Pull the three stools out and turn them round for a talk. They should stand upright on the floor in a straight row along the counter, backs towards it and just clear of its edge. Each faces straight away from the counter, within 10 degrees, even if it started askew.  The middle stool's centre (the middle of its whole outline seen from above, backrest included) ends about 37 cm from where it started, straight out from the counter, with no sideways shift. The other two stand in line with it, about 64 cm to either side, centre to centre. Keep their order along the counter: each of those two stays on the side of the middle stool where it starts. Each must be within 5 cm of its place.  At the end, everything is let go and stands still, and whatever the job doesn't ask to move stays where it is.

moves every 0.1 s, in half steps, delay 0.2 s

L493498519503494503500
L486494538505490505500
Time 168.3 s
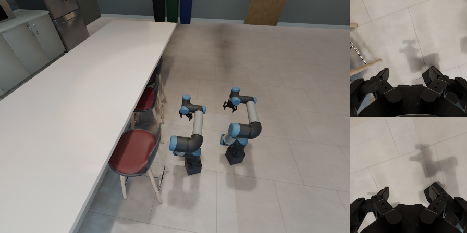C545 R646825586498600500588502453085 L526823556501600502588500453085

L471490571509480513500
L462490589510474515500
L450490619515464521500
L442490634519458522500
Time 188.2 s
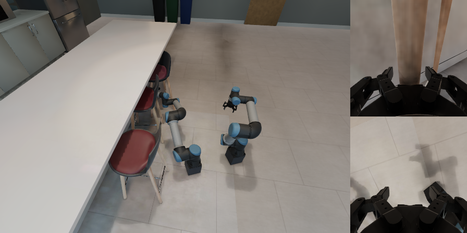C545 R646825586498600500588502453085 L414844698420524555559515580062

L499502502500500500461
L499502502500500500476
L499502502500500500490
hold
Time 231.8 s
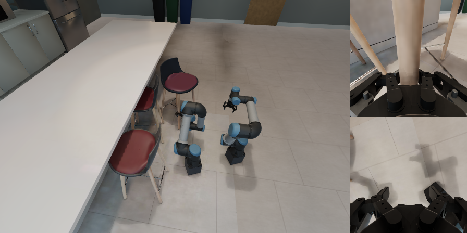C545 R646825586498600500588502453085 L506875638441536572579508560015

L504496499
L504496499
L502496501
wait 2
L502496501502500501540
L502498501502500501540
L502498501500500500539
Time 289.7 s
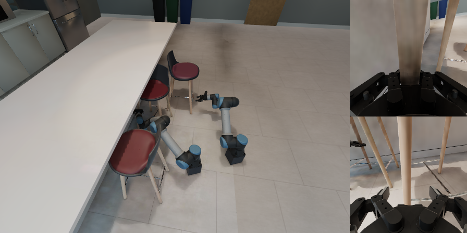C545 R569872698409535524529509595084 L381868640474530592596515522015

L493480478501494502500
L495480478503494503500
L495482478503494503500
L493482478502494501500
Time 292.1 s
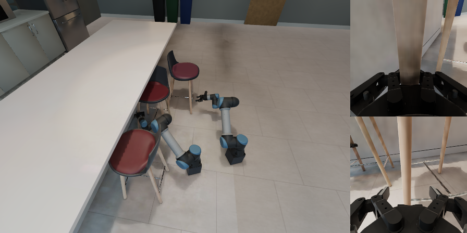C545 R569872698409535524529509595084 L384866623461530587592515537015

L496484484
L496486484
L495486488504498501500
L495486486504496501500
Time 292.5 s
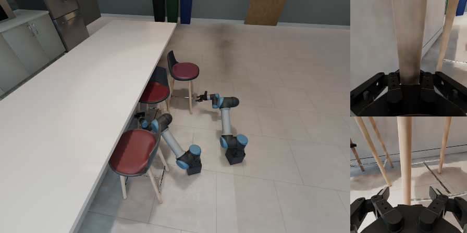C545 R569872698409535524529509595084 L385865621459530586591515539015

L495486486
L495488486
L496486491
L496486491499498502500
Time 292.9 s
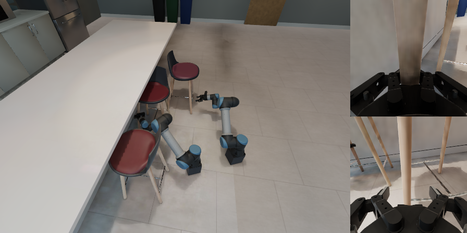C545 R569872698409535524529509595084 L385865619458529586591515540015

L495486488
L494486490
L494486490501496502500
L494486490
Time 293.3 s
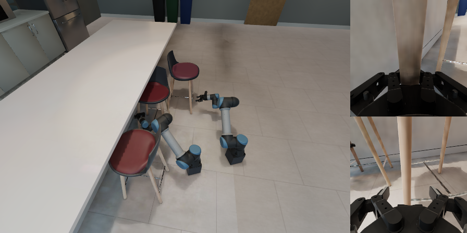C545 R569872698409535524529509595084 L385865618457530585590515540015

L497484489
L496486491
L496486491
L496486493
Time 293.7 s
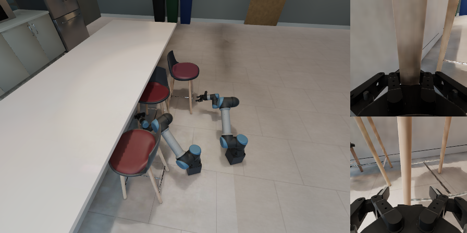C545 R569872698409535524529509595084 L385865618456530585590515541015

L496484491
L496484491502498501500
L494484492
L493484494
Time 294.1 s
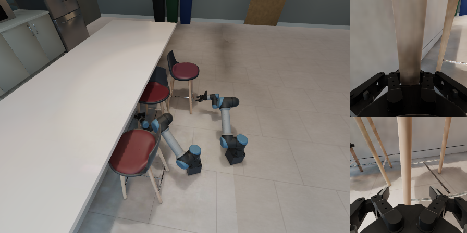C545 R569872698409535524529509595084 L386865617456530584590515542015

L493484494
L493486494
L500500500500500500500
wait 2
L497498497
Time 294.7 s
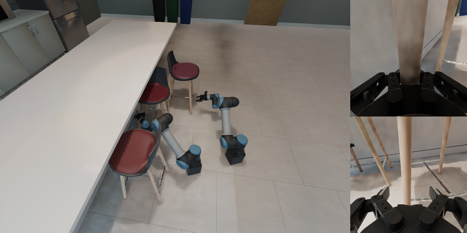C545 R569872698409535524529509595084 L386865617456530584590515542015

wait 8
L497498495501498502500
L498498493503496503500
L499498489
L499500487502496501500
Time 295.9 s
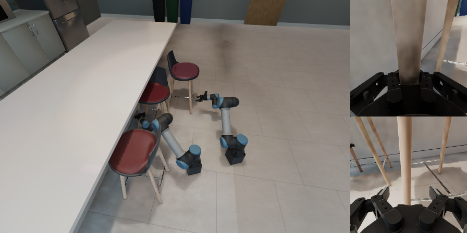C545 R569872698409535524529509595084 L386864617455530584589515542015

L500500484
L501500482500494500500
L501498480500494500500
L500498477500492500500
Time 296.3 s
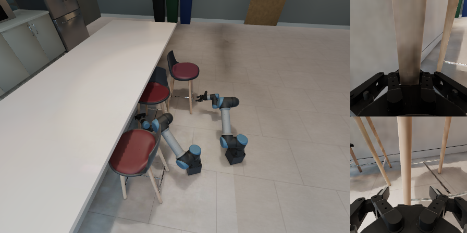C545 R569872698409535524529509595084 L386864615453528584588515544015

L500498475
L500496475499494502500
L500496475499494502500
L500496475500492500500
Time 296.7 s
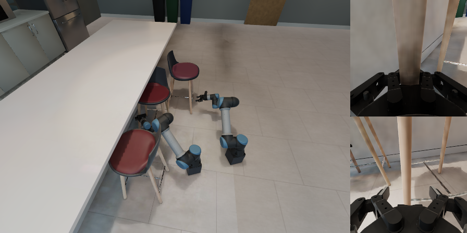C545 R569872698409535524529509595084 L387865611451529582587515547015

L500496475500494500500
L500494475500494500500
L500494475499494502500
L501494473500492500500
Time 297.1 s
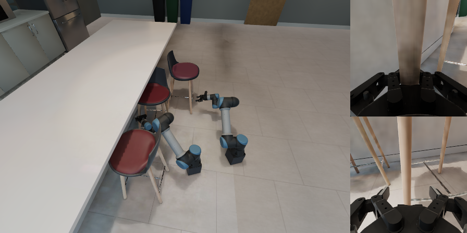C545 R569872698409535524529509595084 L388865608448529580585515550015

L501494473502492501500
L502494476502492501500
L502492476501494502500
L502492476499494502500
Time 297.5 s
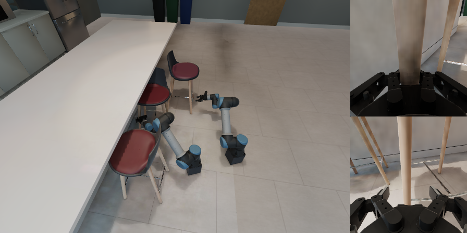C545 R569872698409535524529509595084 L389865604445529578583515554015

L502492476500494500500
L502492476500494500500
L503492474502494501500
L505492474501494502500
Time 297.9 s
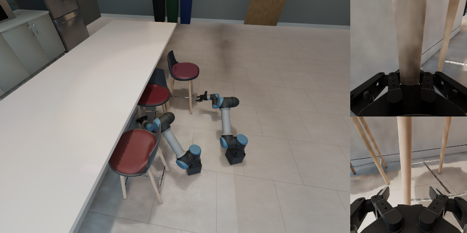C545 R569872698409535524529509595084 L390865600442529576581515556015

L505492474501492502500
L505492474499492502500
L505492474500494500500
L507492475500494500500
